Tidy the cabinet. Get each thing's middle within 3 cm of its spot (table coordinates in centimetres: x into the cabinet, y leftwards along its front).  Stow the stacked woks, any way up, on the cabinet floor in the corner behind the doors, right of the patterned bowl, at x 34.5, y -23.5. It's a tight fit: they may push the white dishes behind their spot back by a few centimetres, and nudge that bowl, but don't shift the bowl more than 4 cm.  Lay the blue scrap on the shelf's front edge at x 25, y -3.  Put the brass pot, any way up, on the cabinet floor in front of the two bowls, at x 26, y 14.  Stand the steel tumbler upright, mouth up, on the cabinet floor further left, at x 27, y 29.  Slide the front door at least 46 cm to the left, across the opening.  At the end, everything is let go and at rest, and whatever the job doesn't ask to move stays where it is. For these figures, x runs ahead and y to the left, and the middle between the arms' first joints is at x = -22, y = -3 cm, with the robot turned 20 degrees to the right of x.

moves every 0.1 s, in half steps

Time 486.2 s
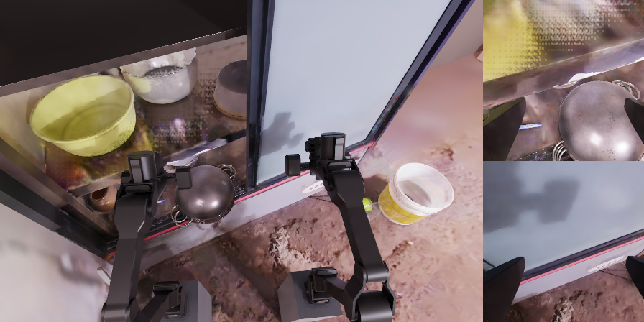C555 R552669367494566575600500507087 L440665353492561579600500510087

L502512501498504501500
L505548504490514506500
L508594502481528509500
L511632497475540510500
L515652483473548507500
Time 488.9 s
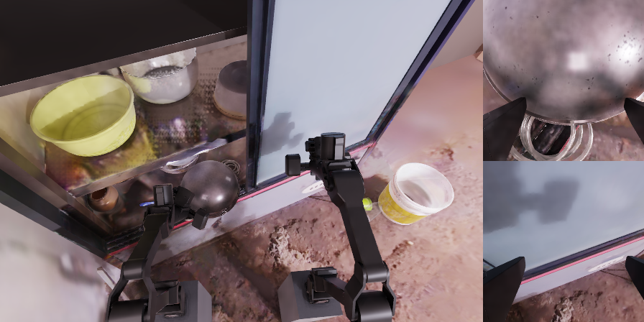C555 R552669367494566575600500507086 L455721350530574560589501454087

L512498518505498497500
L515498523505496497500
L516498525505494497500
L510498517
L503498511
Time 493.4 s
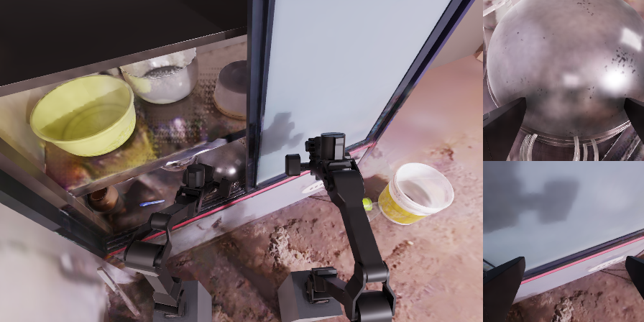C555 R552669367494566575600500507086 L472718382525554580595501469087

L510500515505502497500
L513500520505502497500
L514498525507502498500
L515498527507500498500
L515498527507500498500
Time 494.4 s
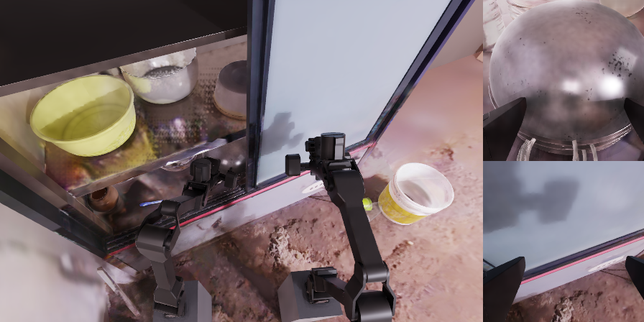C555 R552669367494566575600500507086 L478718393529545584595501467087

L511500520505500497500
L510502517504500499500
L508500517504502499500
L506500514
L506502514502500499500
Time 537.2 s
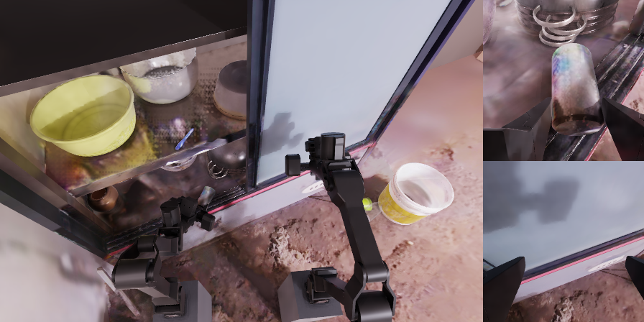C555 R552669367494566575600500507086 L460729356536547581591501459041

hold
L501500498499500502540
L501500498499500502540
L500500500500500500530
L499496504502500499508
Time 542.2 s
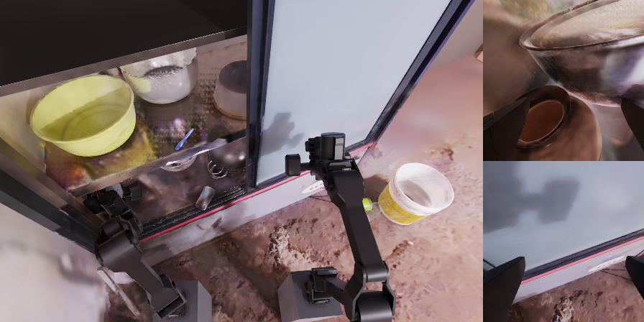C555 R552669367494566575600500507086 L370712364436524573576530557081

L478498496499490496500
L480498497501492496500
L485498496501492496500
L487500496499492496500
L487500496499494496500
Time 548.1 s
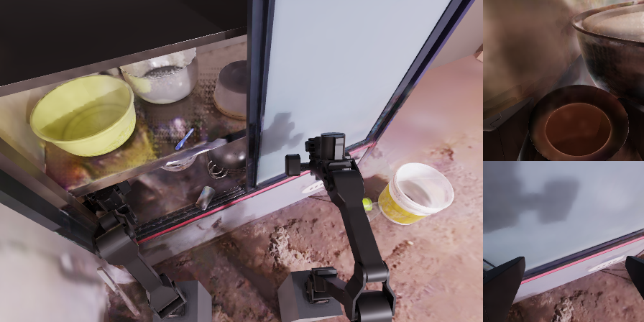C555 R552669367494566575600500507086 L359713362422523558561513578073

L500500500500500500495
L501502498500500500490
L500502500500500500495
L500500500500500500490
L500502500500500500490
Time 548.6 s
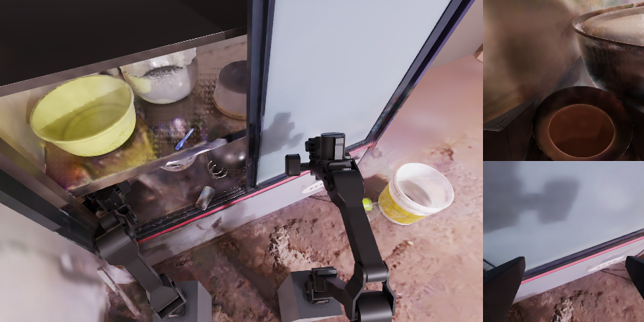C555 R552669367494566575600500507086 L359713362422522558561513578065

L500500500500500500495
L501500498500500500490
L500502500500500500495
L500502500500500500495
L500500500500500500495
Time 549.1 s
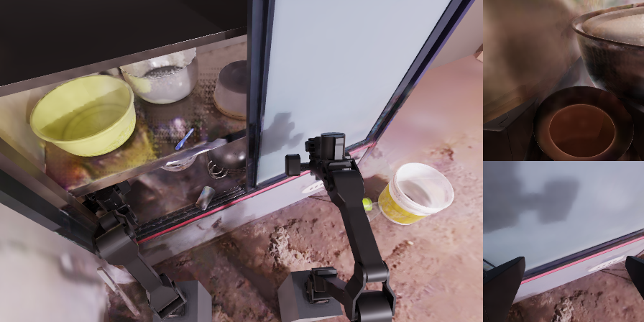C555 R552669367494566575600500507086 L359713362422522558561513578065

L500498500500500500505
L508496502498508499500
L517492505496516499500
L514494502496512499500
L513492504498512501500
L513488504498514501500
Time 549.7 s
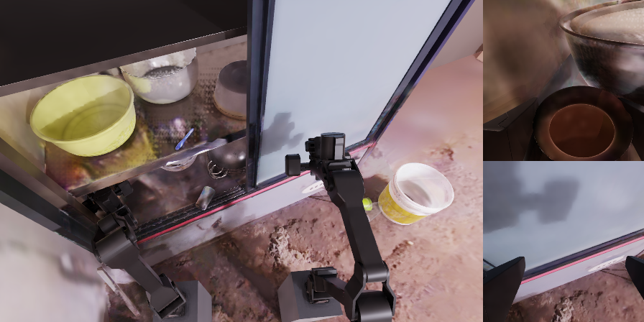C555 R552669367494566575600500507086 L362713362428525564569515571065

L513488506498514501500
L512488503499514502500
L512488501499514502500
L512488501499516502500
L510488501501514502500
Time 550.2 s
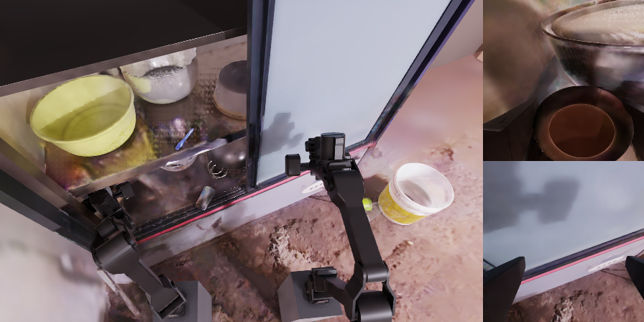C555 R552669367494566575600500507086 L365712363436527572577517562065

L510490501501512502500
L510488501501510504500
L508486500501510504500
L504488501501506502500
L504490501502506501500
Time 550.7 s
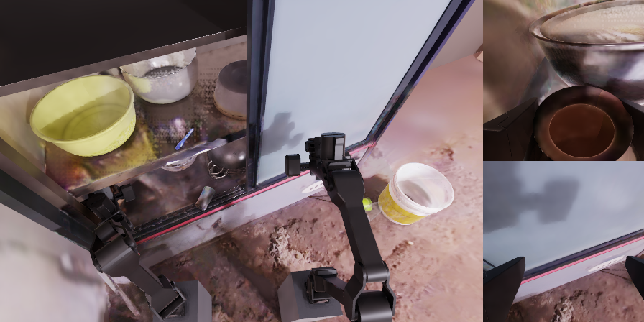C555 R552669367494566575600500507086 L367712362442527577582518555065

L506490502501508502500
L506490500501510502500
L508488500501510502500
L506486502501508502500
L508486502503508503500
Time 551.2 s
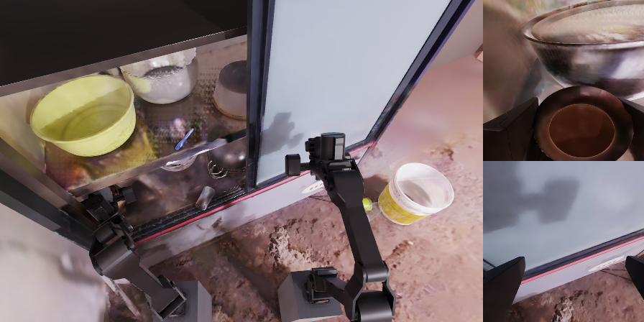C555 R552669367494566575600500507086 L369711362448527581585518549065

L508486502503510503500
L508488500502510501500
L506490502502506501500
L502492501
L499492502
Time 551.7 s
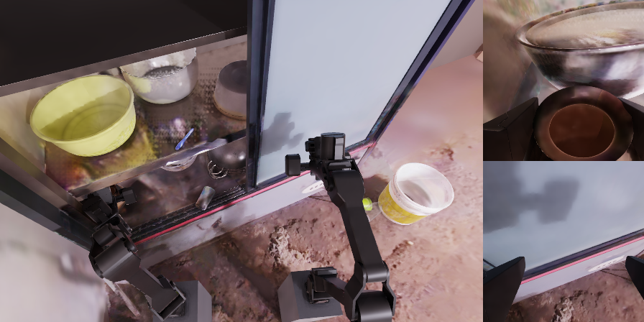C555 R552669367494566575600500507086 L371710362452527584588518545065

L499492502
L499494502
L499492502
L499494502
L499494502
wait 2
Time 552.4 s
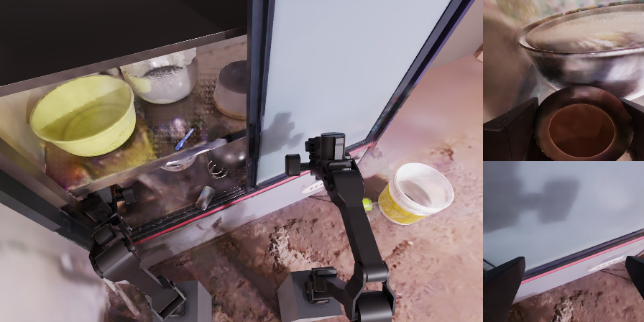C555 R552669367494566575600500507086 L371709362452526584588518545065

L523500508500504500500
L583502529501514496500
L652508544502526492500
L688512539503530490500
L675510521502528492500
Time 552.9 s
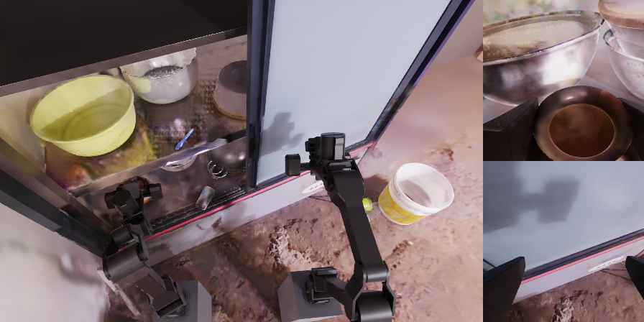C555 R552669367494566575600500507086 L401710370468526591595513529065

L619506506502520494500
L548504499501508498500
L509502498
hold
hold
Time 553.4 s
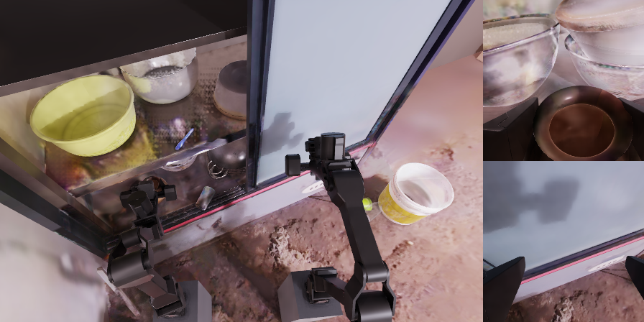C555 R552669367494566575600500507086 L411711370474526593596512524065

hold
L504504501
L504506501502498501500
L506508502
L506508502
L504506501
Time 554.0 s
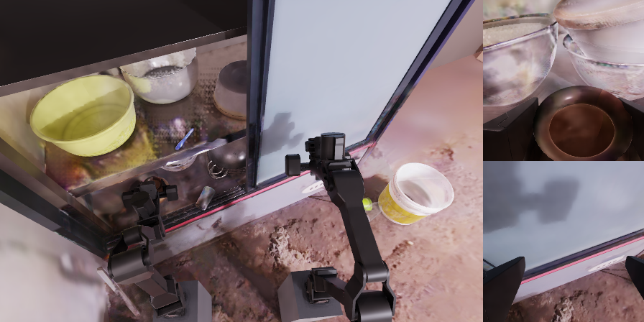C555 R552669367494566575600500507086 L412712371473525593596512524065

L504506501502498501500
L506506502
L506508502501496502500
L506508502
L504504501
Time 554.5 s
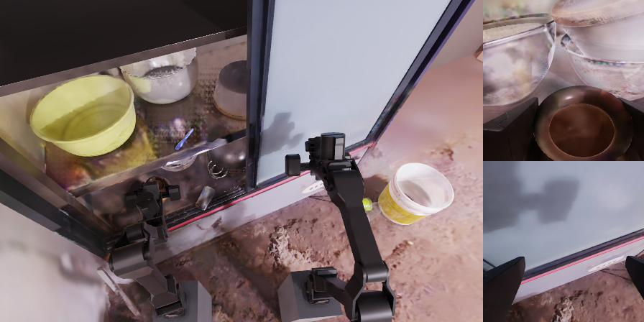C555 R552669367494566575600500507086 L413713371471523593596513526065

L501504498
hold
hold
hold
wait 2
L500502500500500500518
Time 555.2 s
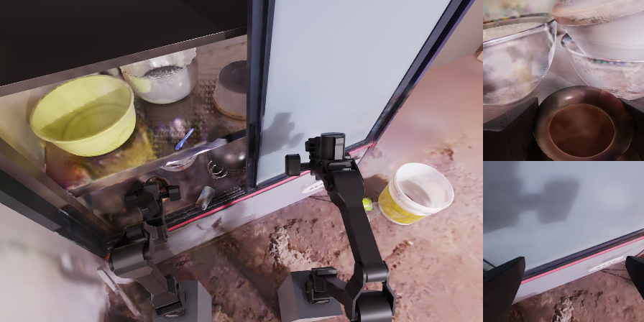C555 R552669367494566575600500507086 L413713371471523593595513527068

L500500500502500501518
L500500500502500501511
hold
hold
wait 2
L509494496491500502500
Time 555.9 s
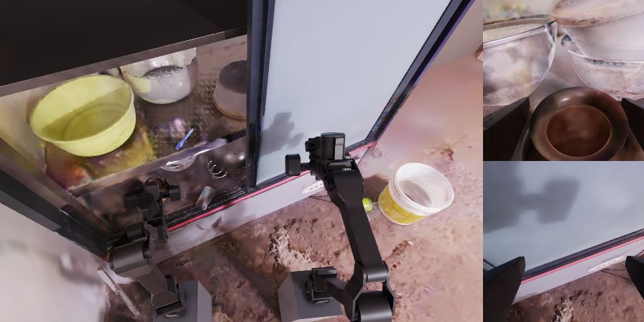C555 R552669367494566575600500507086 L413713371471522593595513527081

L517488492480500505500
L516482494482500505500
L517484492481500507500
L517482490479498507500
L515486492482498505500
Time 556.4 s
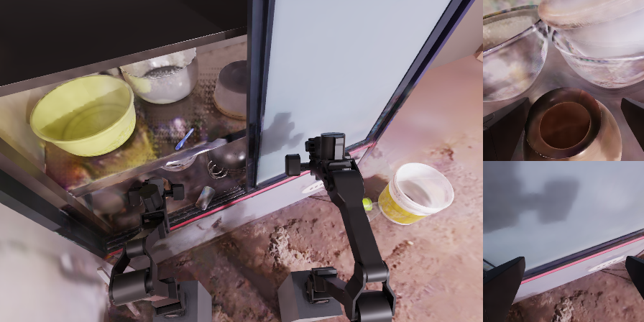C555 R552669367494566575600500507086 L418710369469538587595522524081

L515486492482498505500
L517482490481498507500
L515484492481498507500
L507490496491498504500
L502496499
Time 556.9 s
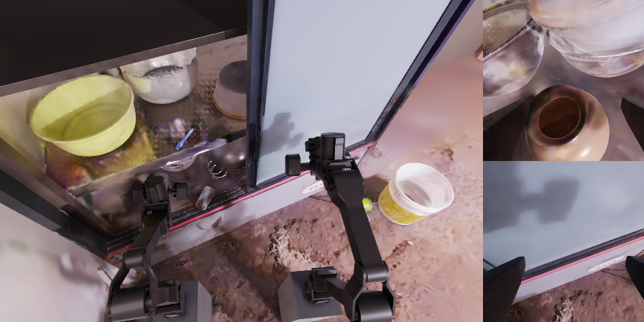C555 R552669367494566575600500507086 L421707367467547582593529522081

hold
hold
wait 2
L505502504498502499500
L525508509492508500500
L552518516482518499500
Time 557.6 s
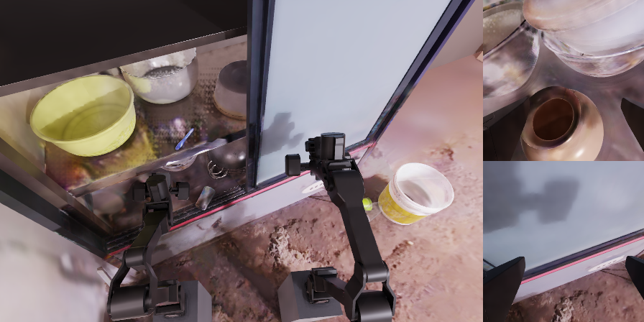C555 R552669367494566575600500507086 L424708368469550581594529518081

L575528521471524498500
L593530517465530499500
L604532508463532500500
L608530499462534502500
L606528490462534504500
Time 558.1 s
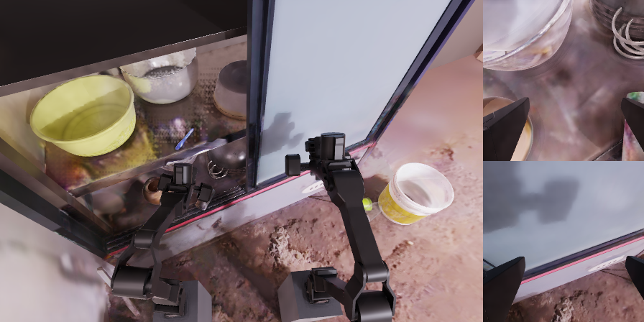C555 R552669367494566575600500507086 L446715370488571569595529487081

L598524481464532504500
L583518477469526506500
L564512478476520506500
L537508485484512504500
L514504495494506500500
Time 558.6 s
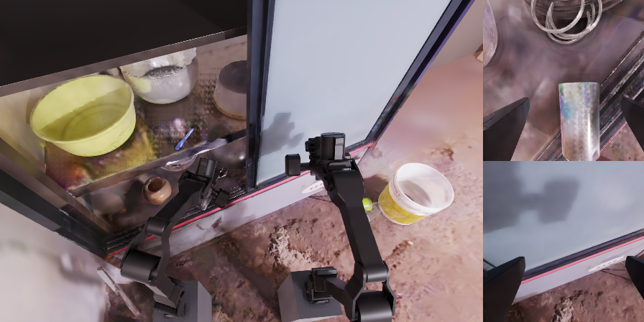C555 R552669367494566575600500507086 L465719365497586551588527461081

hold
hold
hold
hold
L499508502492496508495
L498518501483492516495
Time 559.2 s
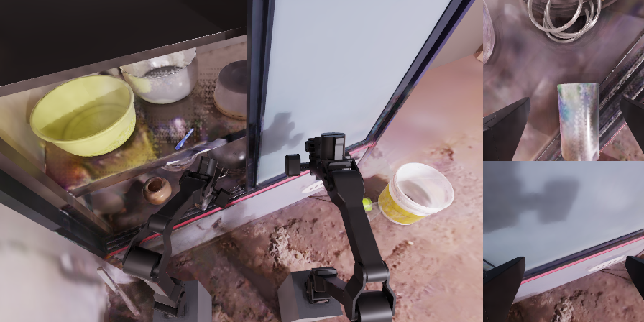C555 R552669367494566575600500507086 L465720366494588548587528460076

L498516501488494513490
L498514501489494509500
L497516503487492511495
L498516501486492513500
L499514502489494511500
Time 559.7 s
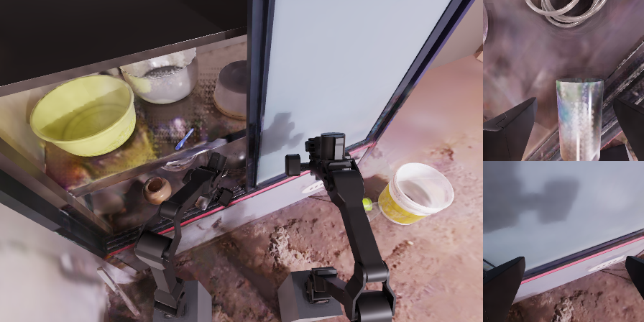C555 R552669367494566575600500507086 L464724366482591537587532462067

L497514503487494511500
L497514503489494511500
L498510501489494509500
L498510499492494508500
L498510501492494506500
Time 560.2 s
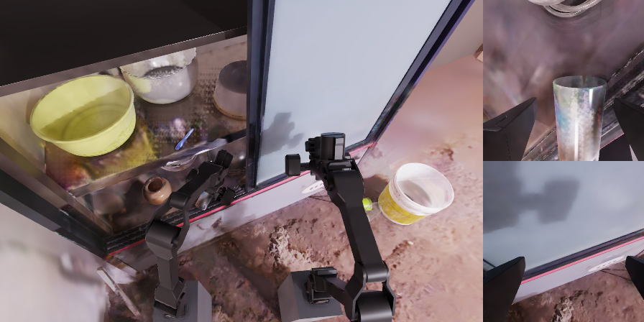C555 R552669367494566575600500507086 L464727366473592528586536463067

L499510502492496506500
L499508502492496506500
L498508501492496506500
L498508501495496505500
L498508499494496507500
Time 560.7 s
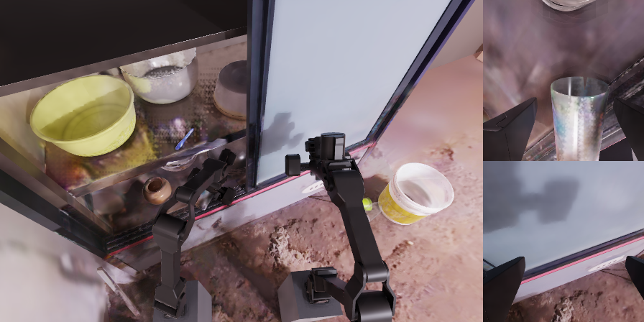C555 R552669367494566575600500507086 L464729367468592521585538464067

L500508500494496507500
L499508502492494506500
L498508501492494506500
L498508501492494506500
L499508502494496507500
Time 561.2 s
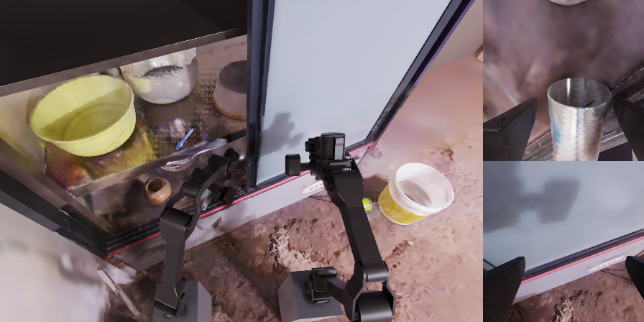C555 R552669367494566575600500507086 L463731367462592513585540465067

L499504502
hold
hold
hold
L499502498500500500495
L499502498500500500495
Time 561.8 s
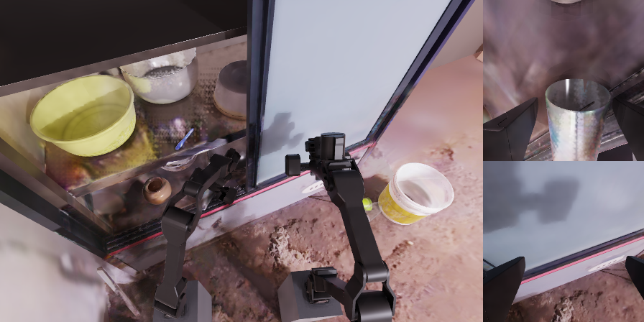C555 R552669367494566575600500507086 L463732367461591512584541465062

L500500500500500500490
L500500500500500500490
L502498501500500500495
L500500500500500500490
L500500500500500500490
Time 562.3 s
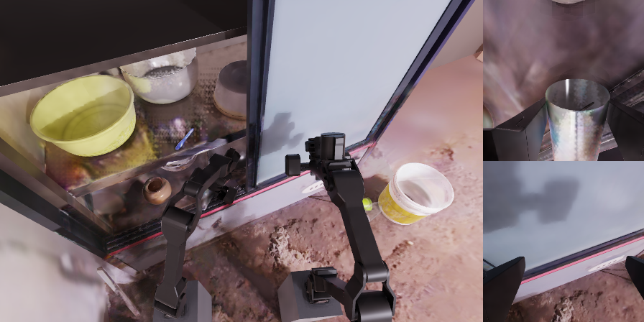C555 R552669367494566575600500507086 L463732367461591513584541465047

L500500500500500500490
L500502500498500499490
L500500500500500500495
L500500500500500500490
L501502498500500500495
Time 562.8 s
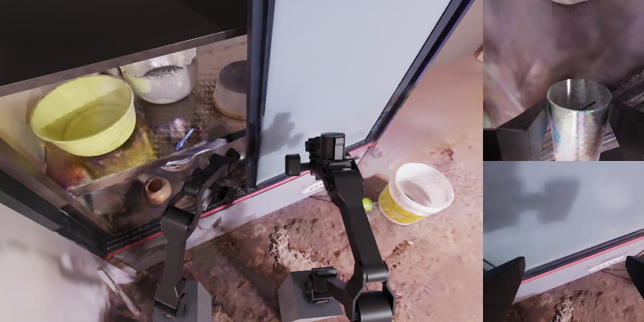C555 R552669367494566575600500507086 L463732367461591513584541465045

L500500500500500500495
L500500500500500500495
L502500501500500500505
L496494491505502497500
L492486483512506495500
L490484483514506495500
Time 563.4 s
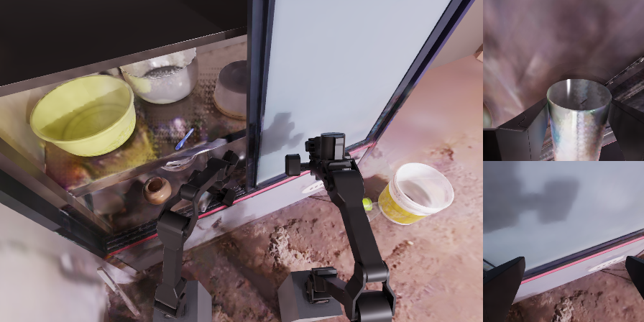C555 R552669367494566575600500507086 L463730365463591517584541465045

L490482485516506496500
L490480483516506496500
L492482483516506496500
L494490490509502498500
L499496498
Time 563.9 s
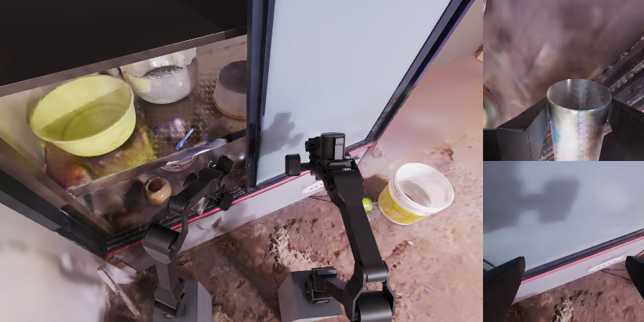C555 R552669367494566575600500507086 L461727361467590528584542466045

hold
hold
L492494500504496499500
L469486498514480494500
L439478494529460485500
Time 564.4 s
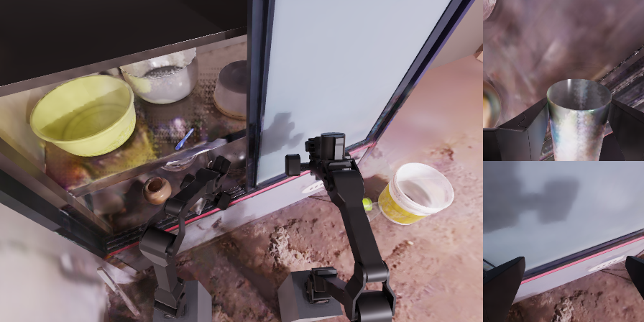C555 R552669367494566575600500507086 L457726361467589531588541477045

L412472486543440479500
L397468474553428473500
L388468461560422471500
L389468451564420470500
L396476442564422472500
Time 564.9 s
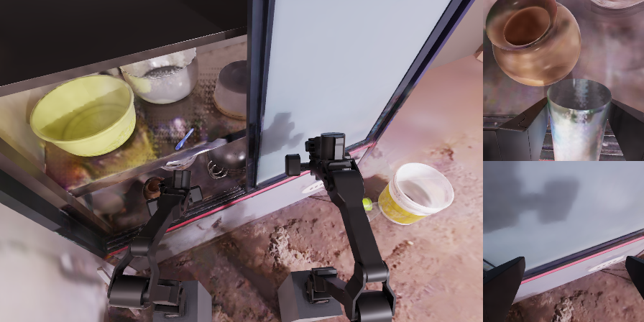C555 R552669367494566575600500507086 L431718352461578549586512550045

L409482440561430473500
L424488444554442477500
L446492456542456484500
L469496471525474490500
L487498488512488495500
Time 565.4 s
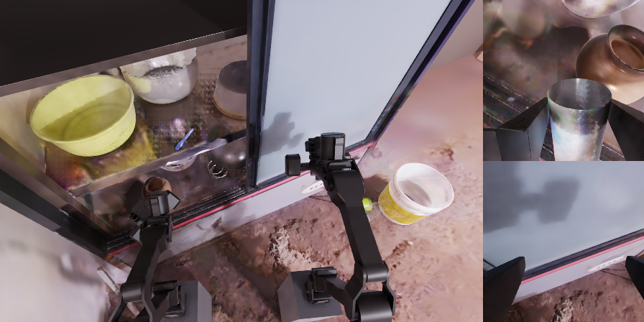C555 R552669367494566575600500507086 L417716342450565557559477577045

L497498497
hold
hold
hold
L495498503501500502500
L487498509501500504500
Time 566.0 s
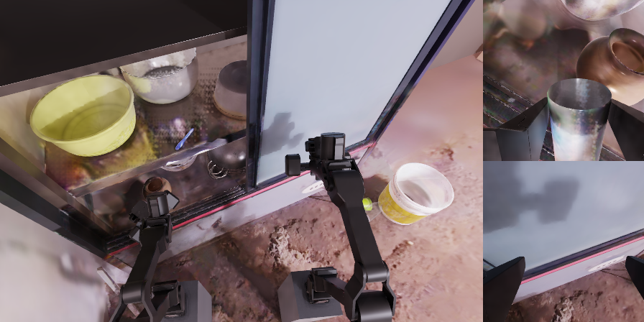C555 R552669367494566575600500507086 L416715342449564558559476578045

L473500513502500509500
L459500520503500513500
L450502524504500516500
L440502523503498519500
L432502521504496522500
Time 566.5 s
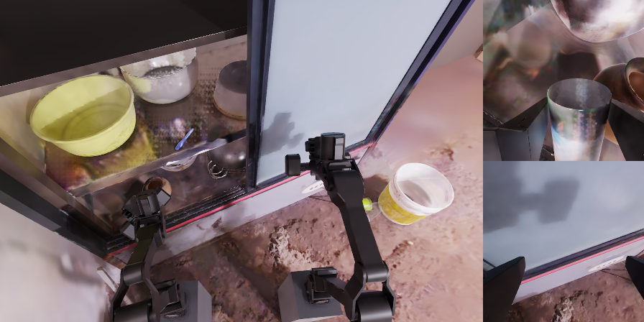C555 R552669367494566575600500507086 L404716347441555559560482578045

L425502515502496523500
L423500508501496525500
L425500500499494527500
L431500494499494525500
L439500489498494522500
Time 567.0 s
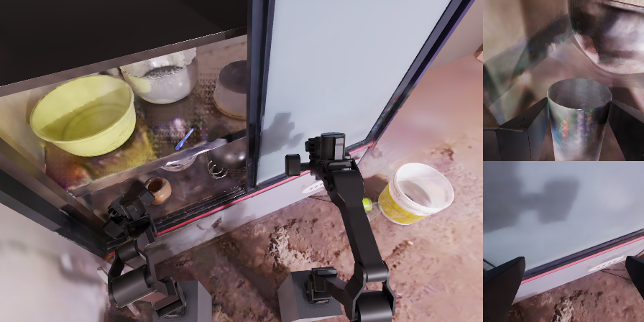C555 R552669367494566575600500507086 L385716348427540556559495581045

L449500490497496518500
L463500492498496514500
L479502494498498508500
L492500498
hold
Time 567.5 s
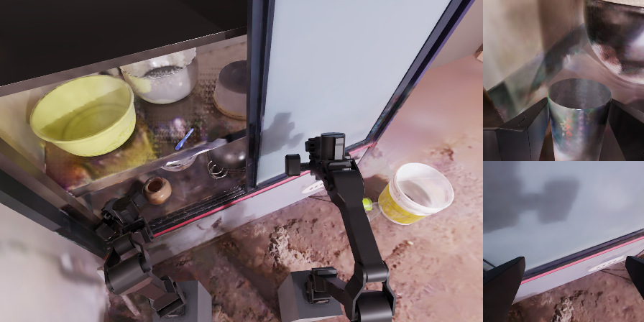C555 R552669367494566575600500507086 L379716346423535553557501582045

hold
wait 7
L498504499505500505500
L498504501508502510500
L496506501509502513500
L498504501506502508500
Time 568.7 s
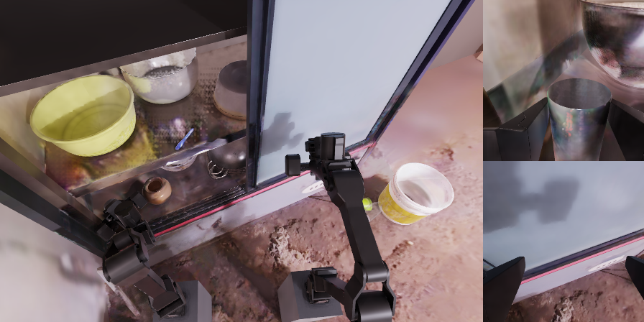C555 R552669367494566575600500507086 L378716346422528556558501581045

L498504501506502508500
L498508501508504508500
L496508501509504511500
L498504501506502508500
L498506501506502508500
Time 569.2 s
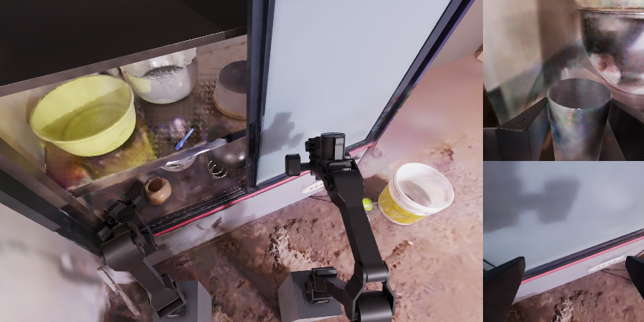C555 R552669367494566575600500507086 L377717347421519559560500580045

L498508501508502510500
L498506501509502511500
L498504501506502508500
hold
hold
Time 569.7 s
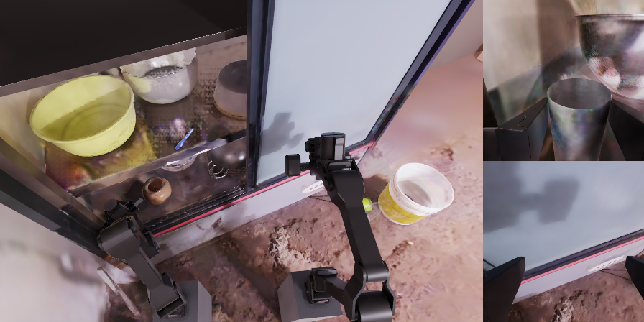C555 R552669367494566575600500507086 L376718347421510561561500579045

hold
hold
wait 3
L500500500498500499522
L501502498499500498522
L501502498500500500513
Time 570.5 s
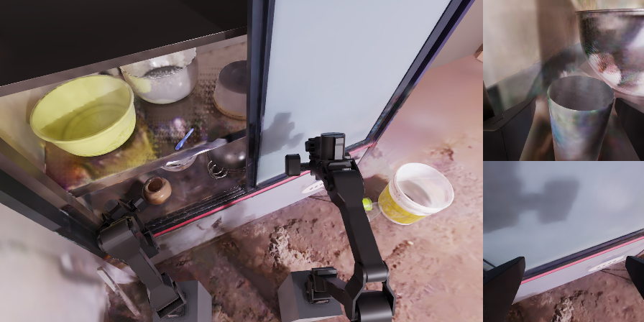C555 R552669367494566575600500507086 L376719347421511561561500579068

hold
hold
hold
hold
L505496497499500498500
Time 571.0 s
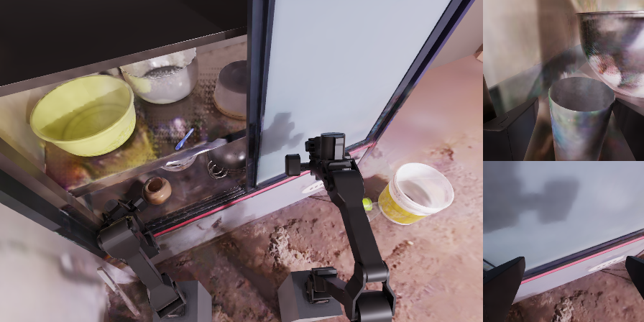C555 R552669367494566575600500507086 L376718347421511561561500579065

L508496494497498495500
L508498492495498495500
L507498491495498495500
L506498493
L505498495497498497500
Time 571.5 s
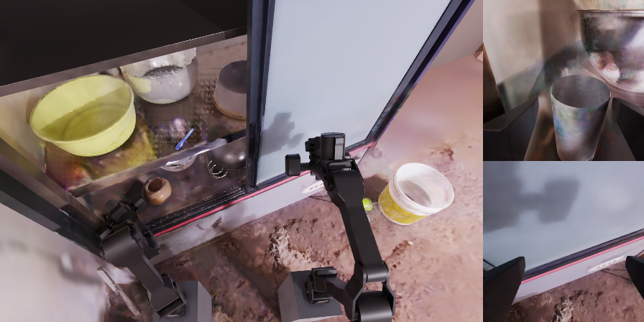C555 R552669367494566575600500507086 L378718345421516559560501580065

L506498493
L506498493497498497500
L506496493497498495500
L505496495
L505498495497500497500
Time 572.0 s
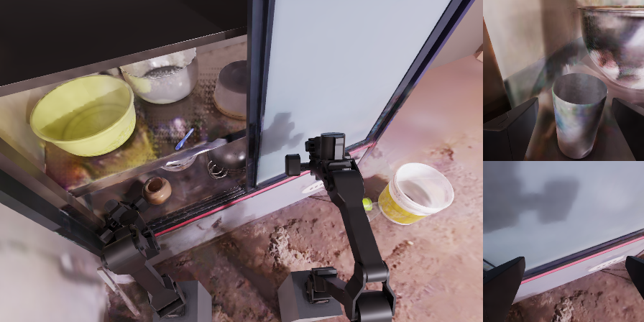C555 R552669367494566575600500507086 L380717344421519558559501581065

L504498493497500497500
L504500493495498495500
L505498495
L505498497
L502498499
